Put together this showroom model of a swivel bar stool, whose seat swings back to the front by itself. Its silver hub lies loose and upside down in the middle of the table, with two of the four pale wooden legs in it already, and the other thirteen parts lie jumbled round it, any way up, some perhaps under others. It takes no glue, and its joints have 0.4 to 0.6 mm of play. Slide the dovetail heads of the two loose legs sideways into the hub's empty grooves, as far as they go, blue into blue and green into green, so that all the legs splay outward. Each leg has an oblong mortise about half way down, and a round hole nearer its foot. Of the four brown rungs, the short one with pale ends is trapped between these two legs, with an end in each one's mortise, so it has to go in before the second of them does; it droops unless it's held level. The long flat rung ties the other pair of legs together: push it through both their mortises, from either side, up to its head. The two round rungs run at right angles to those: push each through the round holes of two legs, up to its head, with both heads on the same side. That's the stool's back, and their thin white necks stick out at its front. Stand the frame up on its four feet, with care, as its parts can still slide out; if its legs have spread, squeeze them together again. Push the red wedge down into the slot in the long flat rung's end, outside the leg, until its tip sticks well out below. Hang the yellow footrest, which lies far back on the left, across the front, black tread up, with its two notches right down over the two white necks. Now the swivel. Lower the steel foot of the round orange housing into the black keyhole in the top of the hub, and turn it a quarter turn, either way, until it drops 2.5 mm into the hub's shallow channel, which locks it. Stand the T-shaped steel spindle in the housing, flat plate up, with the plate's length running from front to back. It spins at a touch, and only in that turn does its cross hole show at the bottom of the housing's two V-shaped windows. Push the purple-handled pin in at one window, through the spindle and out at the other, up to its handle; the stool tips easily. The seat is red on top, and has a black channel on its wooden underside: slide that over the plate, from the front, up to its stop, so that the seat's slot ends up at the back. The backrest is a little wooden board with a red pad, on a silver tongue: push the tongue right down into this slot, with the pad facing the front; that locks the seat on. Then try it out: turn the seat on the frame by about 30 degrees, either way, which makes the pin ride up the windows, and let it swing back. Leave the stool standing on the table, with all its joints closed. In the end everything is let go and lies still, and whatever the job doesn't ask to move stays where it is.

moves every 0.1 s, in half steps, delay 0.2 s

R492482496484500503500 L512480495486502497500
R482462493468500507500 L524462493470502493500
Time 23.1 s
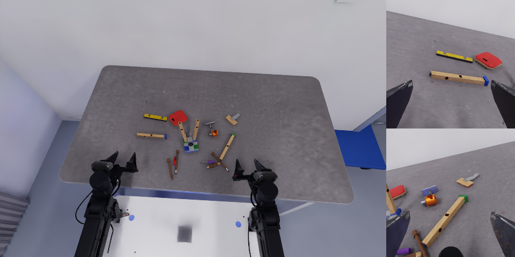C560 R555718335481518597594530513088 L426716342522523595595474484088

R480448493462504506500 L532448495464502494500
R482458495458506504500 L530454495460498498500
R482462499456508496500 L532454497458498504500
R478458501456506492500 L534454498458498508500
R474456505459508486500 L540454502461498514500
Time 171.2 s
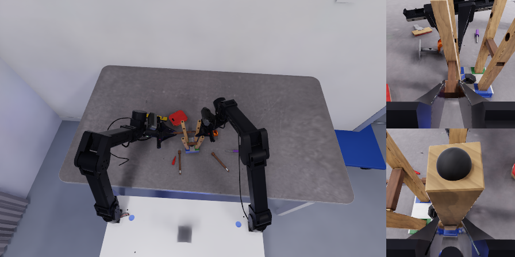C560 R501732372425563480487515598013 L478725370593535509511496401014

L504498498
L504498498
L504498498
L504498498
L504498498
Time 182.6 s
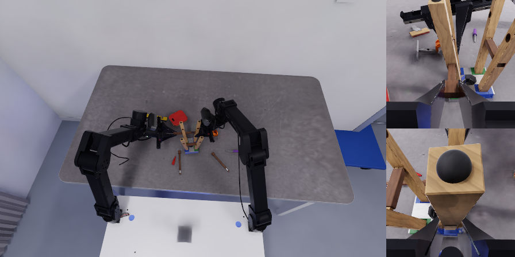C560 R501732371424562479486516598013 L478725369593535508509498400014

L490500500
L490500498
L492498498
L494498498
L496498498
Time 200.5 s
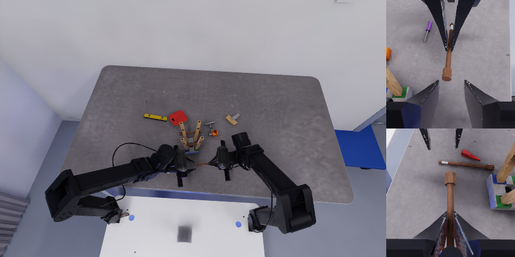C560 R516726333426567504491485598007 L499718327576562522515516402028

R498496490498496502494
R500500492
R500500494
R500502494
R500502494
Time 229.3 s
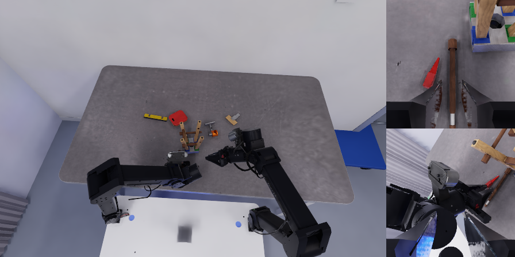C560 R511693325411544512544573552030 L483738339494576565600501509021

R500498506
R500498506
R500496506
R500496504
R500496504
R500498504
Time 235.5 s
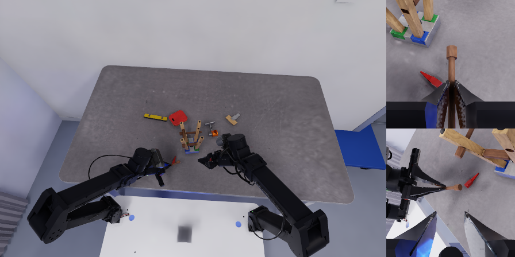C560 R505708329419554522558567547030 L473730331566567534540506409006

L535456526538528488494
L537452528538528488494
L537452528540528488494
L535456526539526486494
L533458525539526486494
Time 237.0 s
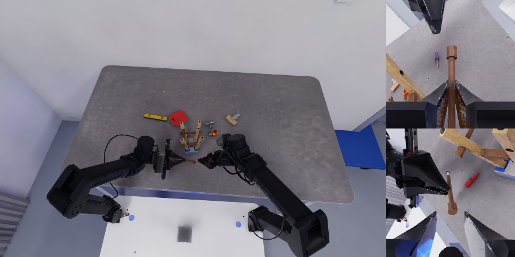C560 R505708329419554522558567547030 L489718333593535507486553416006

L511476520524502493494
L507482520516496495494
L503486522510492498494
L503488522508492500494
L503488520508492500494
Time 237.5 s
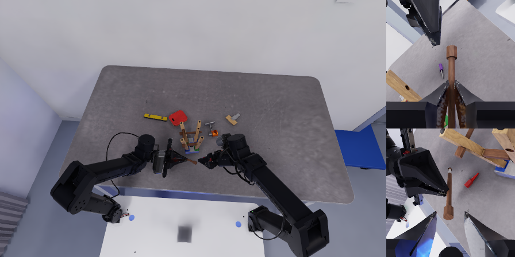C560 R505708329419554522558567547030 L491716334595530503483562424006

L503490520508492500494
L503492516506492500494
L502492510504494500494
L500496506
L500498502
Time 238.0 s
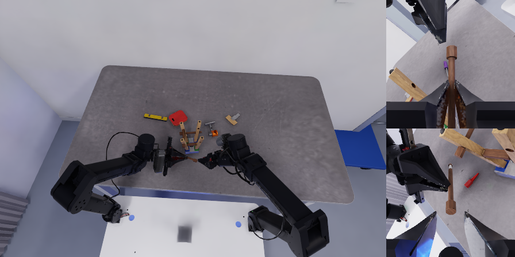C560 R505708329419554522558567547030 L491715336595530506485564425006

hold
hold
hold
hold
R492506500
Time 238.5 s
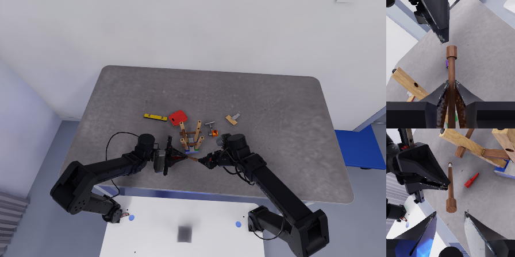C560 R505708329419554522558567547030 L491715336595530507486565425006

R486512503500498500500
R486512505
R488508505502500502500
R492504504
R492504504
R490506504
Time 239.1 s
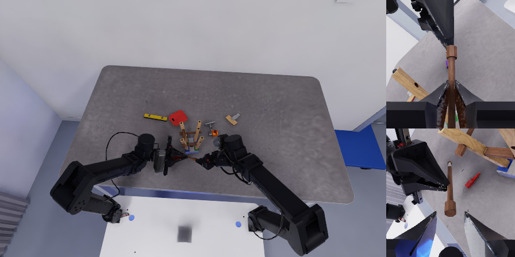C560 R502711329419554521557567547030 L491715336595529507486565425006

R486508503
R490504502
R496500502500500500470
R500500502500500500470
R500500502502500500485
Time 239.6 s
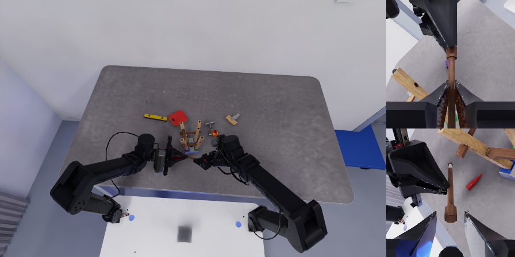C560 R500712330419554521557567547016 L491715336595529507486565425006

R500498502502500500489
R500498502502500500489
R500498502502500500489
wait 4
L500498500500500500514
L500500500500500500512
L500500500500502500508
hold
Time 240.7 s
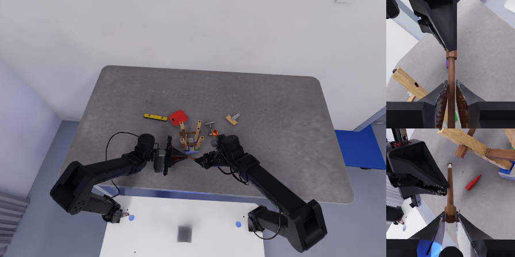C560 R500712330419554522557567548012 L491715336595529508486565425013

hold
hold
hold
hold
hold
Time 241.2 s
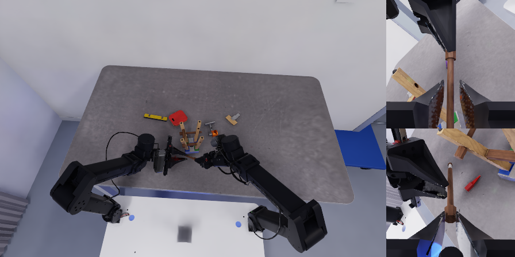C560 R500712330419554522557567548012 L491715336595529507486565425017

hold
R506504490496504494490 L488496499
R511508479494506490490 L474492499
R505528472491516478490 L464490496
R494548466491524470490 L462494492
R498556464494530466490 L449500484496500502510
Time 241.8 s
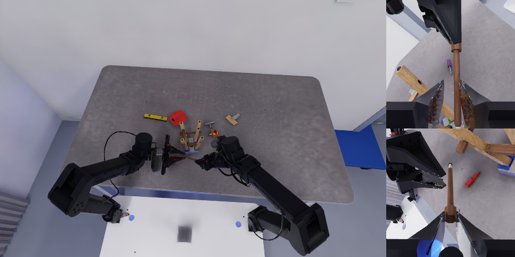C560 R500712328421557522560565546012 L488713337595529507486565425017

R505552468498534466490 L437504479492500502510
R511538477503532474490 L433508469488500501526
R515530483507530480490 L434512461486498499521
R515522485509528482490 L438512457484498499511
R517516483515530483490 L449518472476494493512
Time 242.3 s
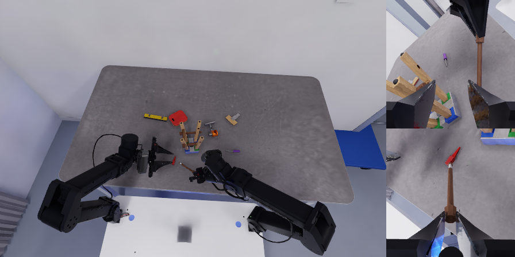C560 R499722319441573534580550533012 L474713333595530508487561422041

R523512481521534485490 L459526486465492488511
R527502485528536491490 L478530511461490486526
R528494491532536495490 L493530528461490486521
R526484497536534500490 L506534542463488488521
R526478501536530506490 L512536546461490488512
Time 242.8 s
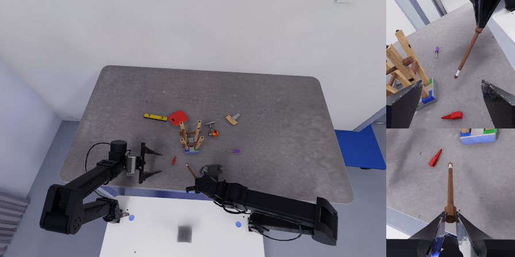C560 R502723313458569559591537522012 L465720331597524508498538408076

R524474505534526508490 L521530555465492490506
R520474507531524511490 L527524561472494491500
R516478507527520511490 L527520555478494493500
R517484513524518509490 L531518555482494495500
R517486521524518507490 L539516560486494495500
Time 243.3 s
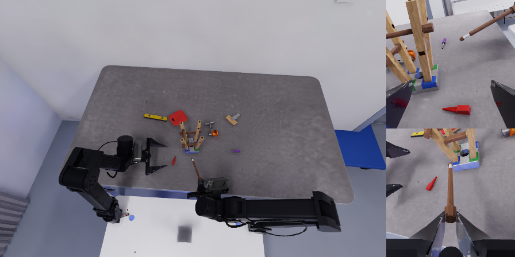C560 R505718312465550579591538516012 L469728344598519508506512401087

R517486523524518507490 L541516562486494497500
R513490515518514503490 L526510539490496498500
R513494521514512501490 L523510531492496498500
R515500527514514499490 L527514529494496498500
R515500529512514497490 L529514531494496498500
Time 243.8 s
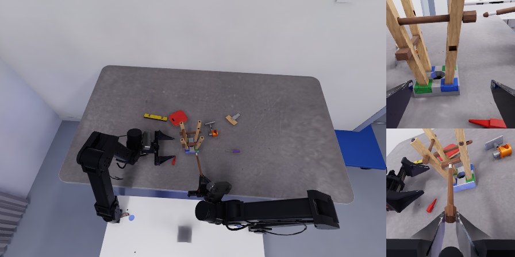C560 R506716316470538588590542513012 L476731355598517508508504400087

R515500525510512498490 L523510527494496498500
R515500519510510498490 L517508519
R513500517508506498490 L517508513
R511500516506504496490 L516506507
R507502514504504496490 L516506507498498500500
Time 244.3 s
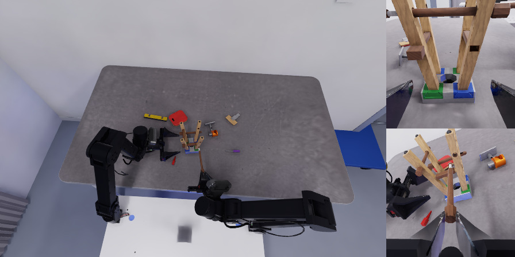C560 R507716321475532591590542510012 L482733360598516509509500400087

R505504512 L516506507
R507504512 L514506505
R507504512 L514506505
R506504508 L510506506
R506504504 L506504504
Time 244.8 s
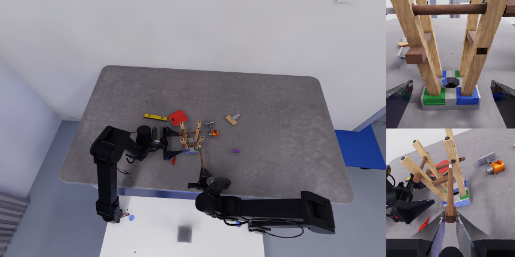C560 R508716324477531592591541509012 L486734362598516509509499400087

R506504502
R506504502
R506506502
R506504502
R504502502
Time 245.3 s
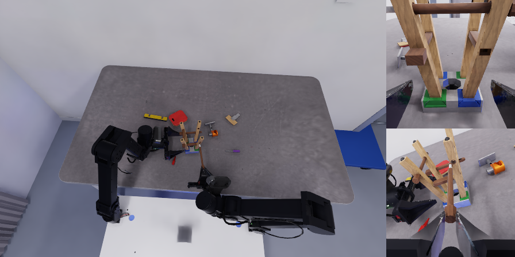C560 R508716324477531592591540509012 L487734362598516509509499400087

R504500502
hold
hold
hold
hold
